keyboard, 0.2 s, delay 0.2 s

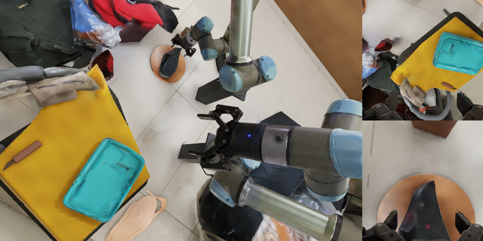R 531 1142 608, 0 100 0, 86 0 -51, 87. L 263 471 44, -46 87 15, -29 1 -96, 88. Camera 1247, 43 89 14, 90 -43 0

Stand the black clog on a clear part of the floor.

R> a1 f11 x1
